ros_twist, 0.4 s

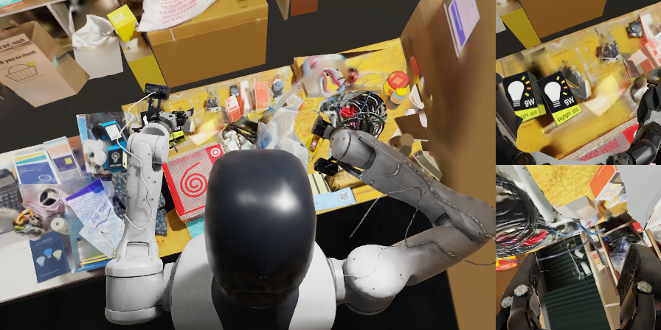R 471 -253 209, 59 9 -80, 26 92 29, 81. L 559 240 215, 79 -14 -59, -16 -99 2, 120. Camera -12 0 1351, 31 0 -95, -3 -100 -1

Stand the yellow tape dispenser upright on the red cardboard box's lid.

right_twist: {linear: {x: -0.012, y: 0.004, z: -0.115}, angular: {x: -0.40, y: 0.33, z: 0.39}}
right_gripper: {position: 0.080}
left_twist: {linear: {x: 0.000, y: 0.000, z: 0.000}, angular: {x: 0.00, y: 0.00, z: 0.00}}
left_gripper: {position: 0.120}
